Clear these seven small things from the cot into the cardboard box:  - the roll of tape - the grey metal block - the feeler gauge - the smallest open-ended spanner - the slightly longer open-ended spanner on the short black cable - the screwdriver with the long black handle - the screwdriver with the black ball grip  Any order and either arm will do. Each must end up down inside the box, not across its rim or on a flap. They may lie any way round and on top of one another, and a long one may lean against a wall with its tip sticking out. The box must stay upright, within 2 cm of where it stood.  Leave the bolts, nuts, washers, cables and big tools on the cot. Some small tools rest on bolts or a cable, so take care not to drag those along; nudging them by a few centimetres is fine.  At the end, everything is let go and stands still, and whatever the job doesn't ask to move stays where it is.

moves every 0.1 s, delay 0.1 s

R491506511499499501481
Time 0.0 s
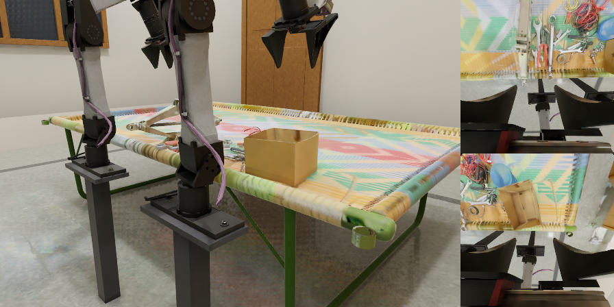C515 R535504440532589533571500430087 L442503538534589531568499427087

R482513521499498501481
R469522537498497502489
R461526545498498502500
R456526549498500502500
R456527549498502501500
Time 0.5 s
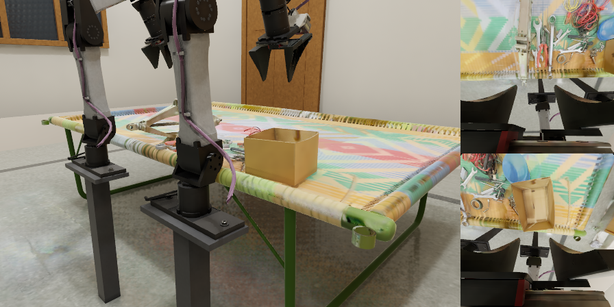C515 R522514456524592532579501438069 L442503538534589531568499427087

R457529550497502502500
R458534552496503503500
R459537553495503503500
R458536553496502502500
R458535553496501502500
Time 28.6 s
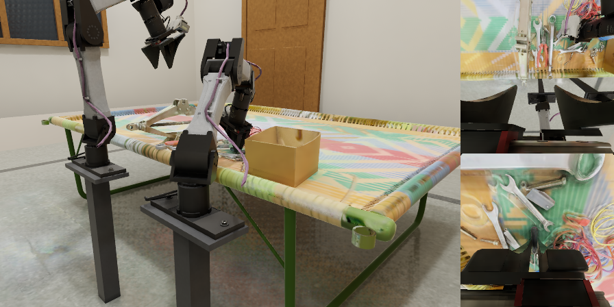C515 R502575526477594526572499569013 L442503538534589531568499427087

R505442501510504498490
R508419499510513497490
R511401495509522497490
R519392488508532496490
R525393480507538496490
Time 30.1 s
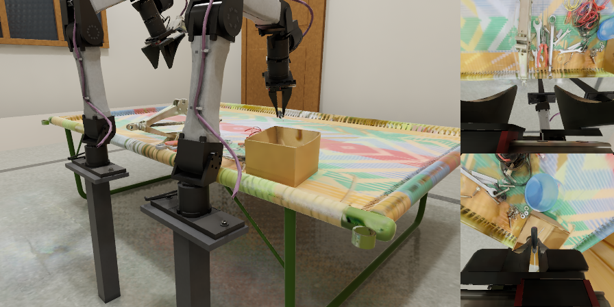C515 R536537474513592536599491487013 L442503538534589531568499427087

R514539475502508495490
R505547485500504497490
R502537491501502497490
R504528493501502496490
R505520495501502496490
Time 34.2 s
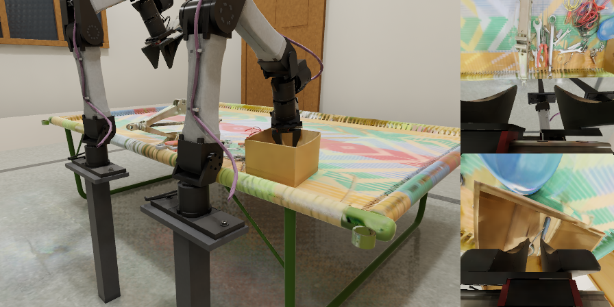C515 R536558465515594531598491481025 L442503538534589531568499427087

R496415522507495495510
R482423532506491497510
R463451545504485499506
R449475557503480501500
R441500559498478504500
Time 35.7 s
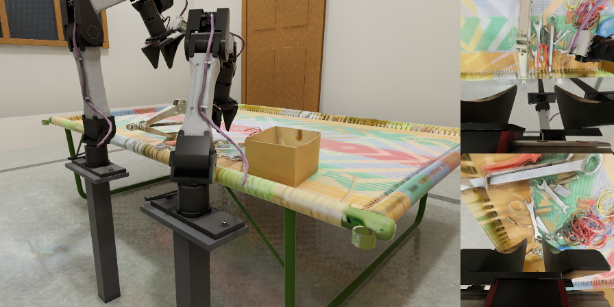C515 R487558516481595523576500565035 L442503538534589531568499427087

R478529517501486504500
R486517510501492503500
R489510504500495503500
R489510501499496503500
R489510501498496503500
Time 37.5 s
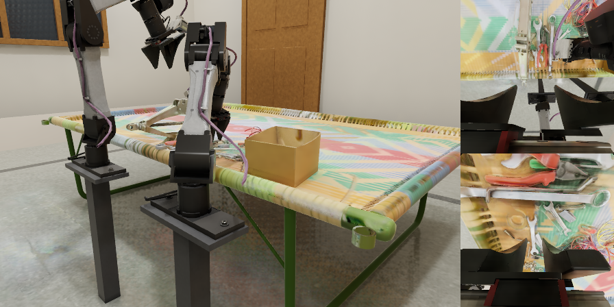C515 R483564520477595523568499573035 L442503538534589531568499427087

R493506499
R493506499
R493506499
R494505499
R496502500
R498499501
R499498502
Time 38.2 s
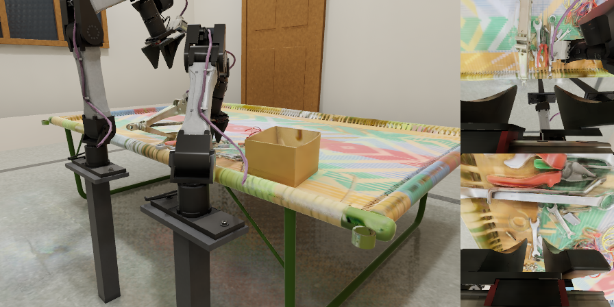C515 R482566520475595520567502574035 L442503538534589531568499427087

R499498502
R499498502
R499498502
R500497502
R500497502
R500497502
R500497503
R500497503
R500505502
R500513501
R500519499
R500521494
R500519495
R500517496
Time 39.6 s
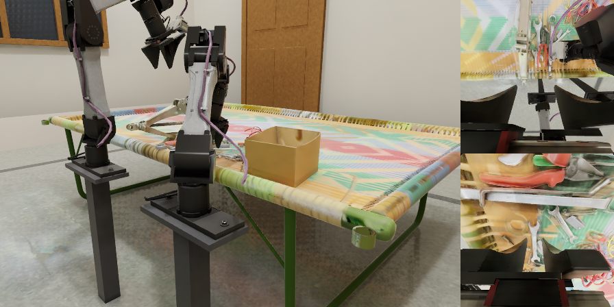C515 R482572520475595521567501574035 L442503538534589531568499427087

R500516496
R500516497
R500512497
R500509497
R500508496
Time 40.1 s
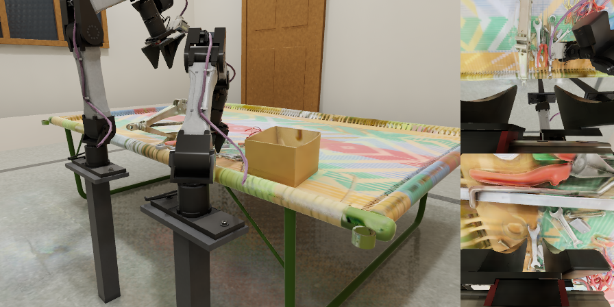C515 R482575520475594522567501574035 L442503538534589531568499427087

R500508496
R500508496
R500508496
R500508496
R500508496
R500508496
R500508496
R500508496
R500508496
R500508496
R500508496499500501466
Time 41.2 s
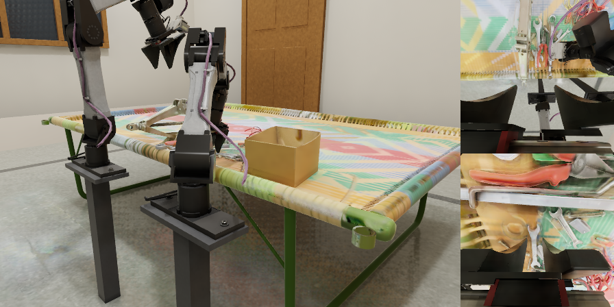C515 R482575520475594522567501574035 L442503538534589531568499427087

R500508496499500501466
R499508493497501501484
R500508492497501501487
R500508492497501501487
R500508492497501501487
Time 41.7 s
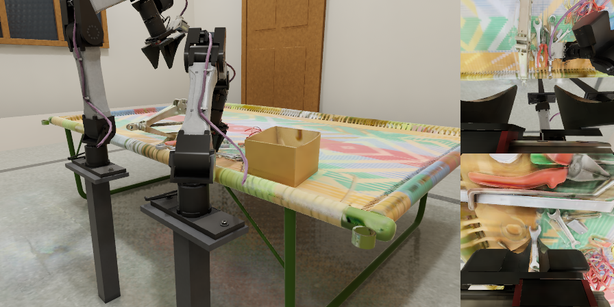C515 R482575521475594524567499574014 L442503538534589531568499427087

R500493495501501500490
R500478497504501500490
R501460498508502500490
R503441501512503500490
R516425492511513500490
R528416480508523500490
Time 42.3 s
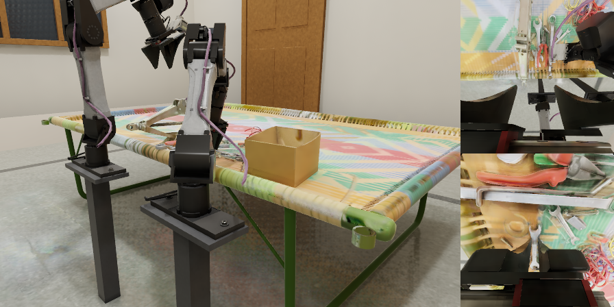C515 R482567520475593528568496573014 L442503538534589531568499427087

R539419466503532501490
R551427459500539501490
R556437454498543501490
R557442453499545501490
R558449452502546500490
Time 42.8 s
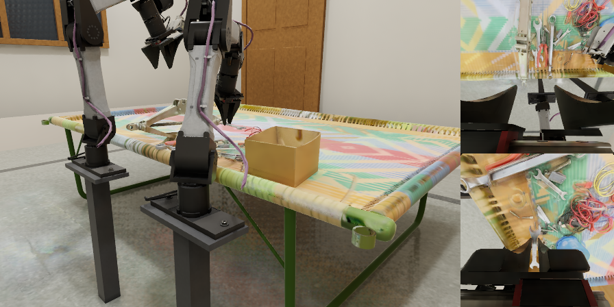C515 R498545503485594530592502539014 L442503538534589531568499427087

R559454450504546499490
R560466444504546499490
R560477441503546498490
R560486440503546498490
R560488442504545496490
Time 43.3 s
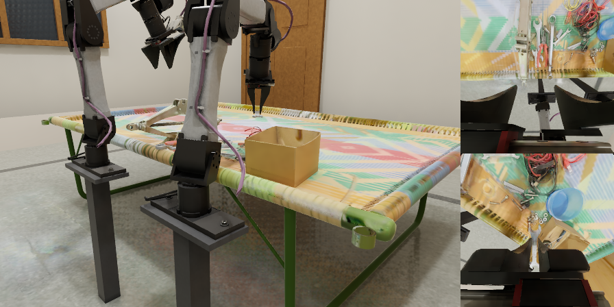C515 R521536482503594535599503484014 L442503538534589531568499427087

R550505451504538496490
R539520461503531496490
R521538474501520497490
R509547484500512498490
R503540489500507498490
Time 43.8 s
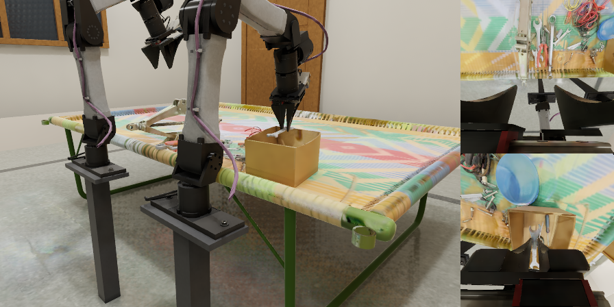C515 R535551470516593534588502452014 L442503538534589531568499427087

R503530491501506497490
R504521493501505497490
R504518493500505498490
R505509494500505498490
R506503495500505498490
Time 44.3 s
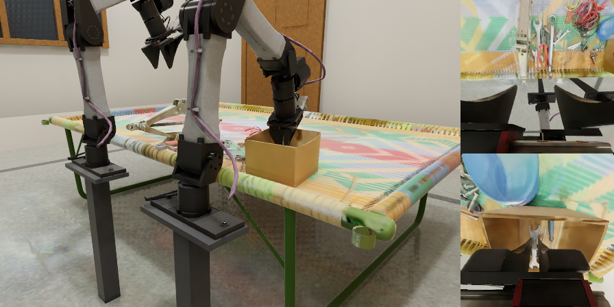C515 R534562469517592535588502452014 L442503538534589531568499427087

R506499495500505498490
R506498495500505498490
R506498495500505498490
R507498495500505498490
R507498495500505498490
R507498495500505498490
R507497495500505498490
R507498495500505498490
R506497496500504498490
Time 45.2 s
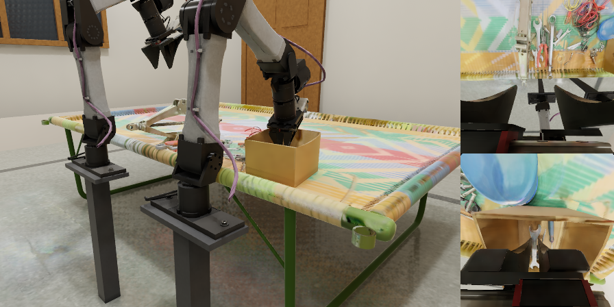C515 R534563469517592535587502451014 L442503538534589531568499427087

R505497497500503498490
R505497497500503498490
R505497497500503498490
R504497497500503498490
R505497497500503498490
R504497497500503498490
R504497497500503498490
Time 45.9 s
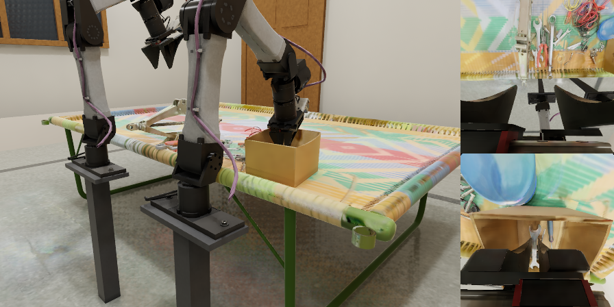C515 R535563469518592534587502450014 L442503538534589531568499427087

R503497497
R503497498
R503497498
R503496498
R503496498
R503496498
R503497498
R503496499
R503496499
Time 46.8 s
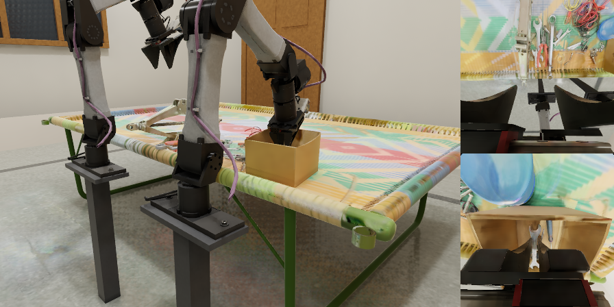C515 R535563468518592534586501449014 L442503538534589531568499427087

R502496499
R502496499501501499514
R502496499501501499513
R502496499501501499511
R502495499
R502479499
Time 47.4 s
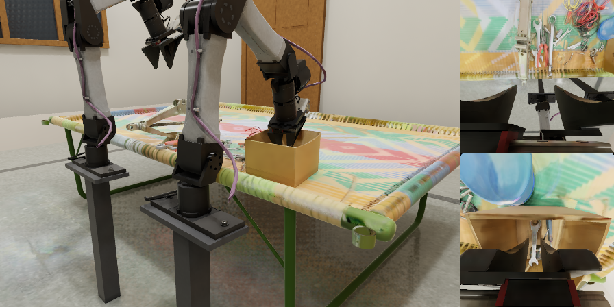C515 R535563468519592533586501449026 L442503538534589531568499427087

R502463499
R505435503502501498500
R509412509506501495500
R501418521507489494514
R490434529507477495514
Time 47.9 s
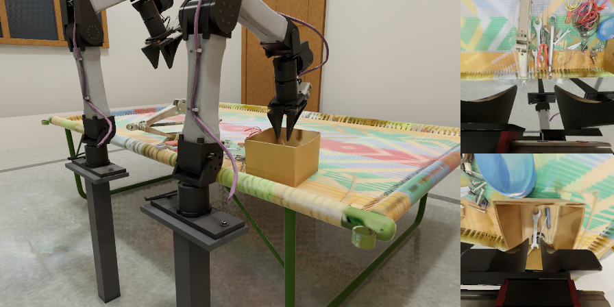C515 R534544467516594530586502449032 L442503538534589531568499427087

R478463534504466497508
R469483541502458499500
R466498542500455500500
R465500541500454500500
R465500541501453500500
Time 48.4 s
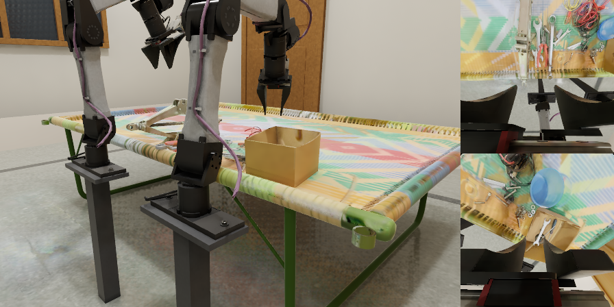C515 R524536480502594535600501492040 L442503538534589531568499427087

R464500542502453500500
R463507543502452500500
R462512543502452500500
R461519544502452500500
R460524545502453500500
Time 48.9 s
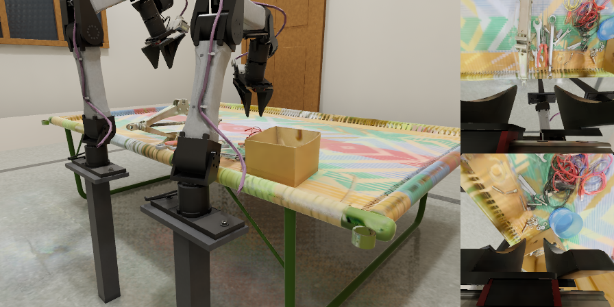C515 R511541495483594528588502547040 L442503538534589531568499427087

R458533545502453501500
R457540545502453501500
R460542541502456501500
R463541538502459501500
R473533527502470501500
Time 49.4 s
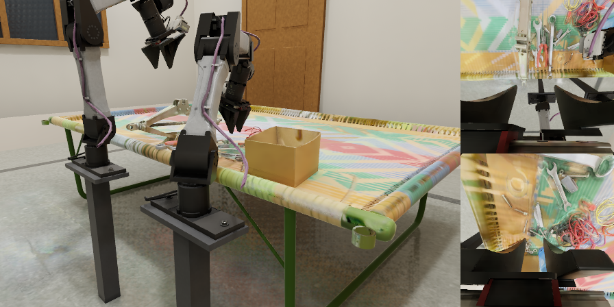C515 R497558512472595514551503586040 L442503538534589531568499427087

R482528518503480502500
R489514510503489502500
R492506506502493502500
R491505501500495503500
R491505501500496503500
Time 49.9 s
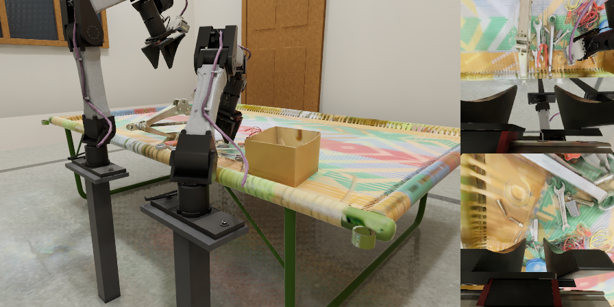C515 R495564516471595511539501592040 L442503538534589531568499427087

R491505501500496503500
R491505500500496503500
R491505500500496503500
R491505500499497503500
R491503501500497503500
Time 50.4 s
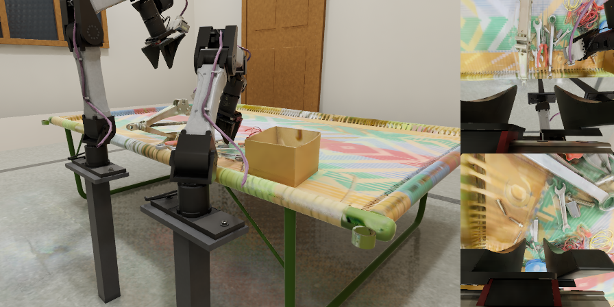C515 R495564516471595511538501592040 L442503538534589531568499427087

R491503501500497503500
R491503501500497503500
R491503501500497503500
R491503501500497503500
R492503501500497502500
R494503500
R497503500
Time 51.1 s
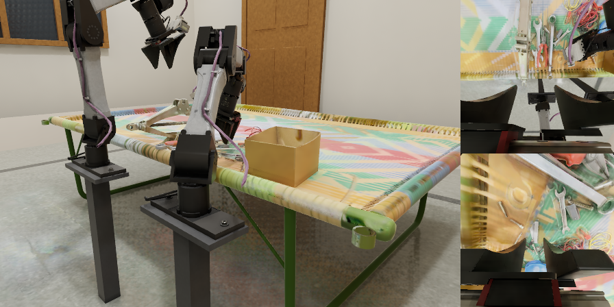C515 R493564516469594511536501593040 L442503538534589531568499427087

R498504499
R499504499
R499504499
R499503499
R499503499
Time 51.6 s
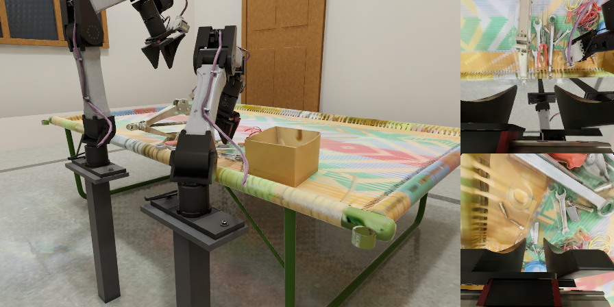C515 R493565516468594511536501593040 L442503538534589531568499427087

R499503499
R499503499
R499503499
R499503499
R499502500
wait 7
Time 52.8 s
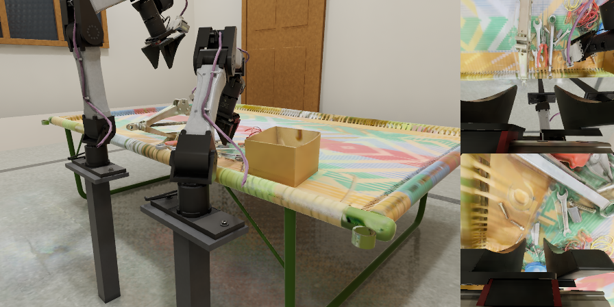C515 R493565516468594510536502593040 L442503538534589531568499427087

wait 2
R501508499
R501517498
R501521494
R501518492
R501513495
R501511496
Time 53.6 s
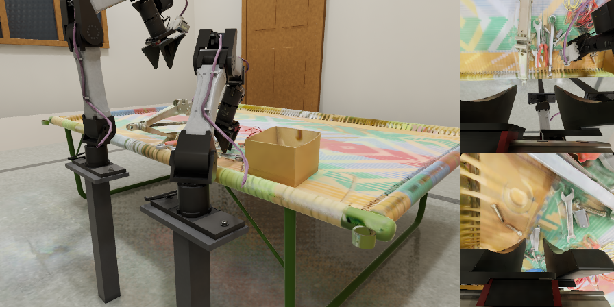C515 R493573515468594510535502594040 L442503538534589531568499427087

R501511496
R501512495
R501508496
R501508494
R501508494
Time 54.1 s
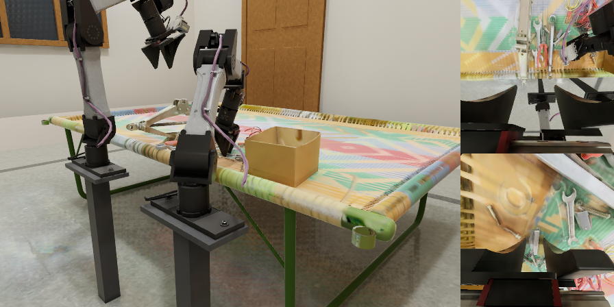C515 R493575516468594512535500594040 L442503538534589531568499427087

R501508494
R501508494
R501508494
R501508494
R501508494
R501508494
R501508494
R501508494
R501508494
R501508494
R501508494498501500460
R501508494498501500460
R501507492497501500478
R501507492497500500478
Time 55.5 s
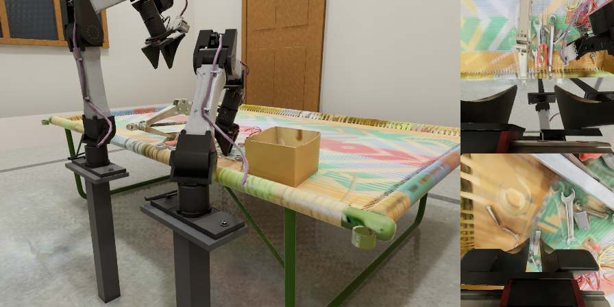C515 R492575516468594512535500594023 L442503538534589531568499427087

R501507493497500500478
R502493495501501500490
R502478498505501499490
R503460499508502499490
R505443501512503498490
R512430493509514499490
R519426481504524500490
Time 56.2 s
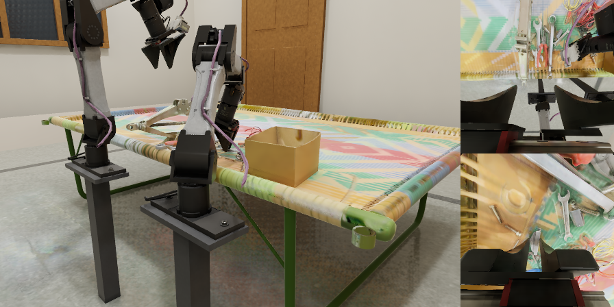C515 R493566517469593519536493593023 L442503538534589531568499427087

R524433471498533502490
R531439470495539503490
R535442469495542503490
R535443469496544503490
R534447466497544503490
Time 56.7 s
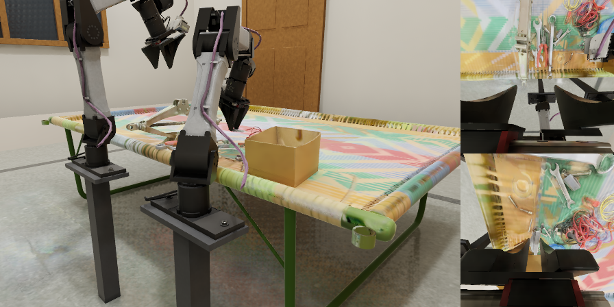C515 R501549504471594519571508570023 L442503538534589531568499427087

R533450465498545504490
R533457463499545504490
R533463460499545504490
R531472456498544505490
R530479455499544506490
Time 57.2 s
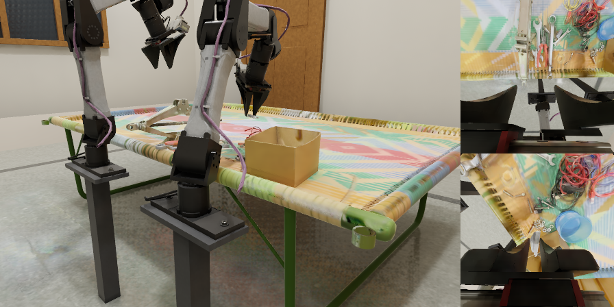C515 R514537490477593528596516524023 L442503538534589531568499427087

R530484455500544506490
R531486456501544505490
R530489457502543505490
R529493458503543505490
R522511465503536504490
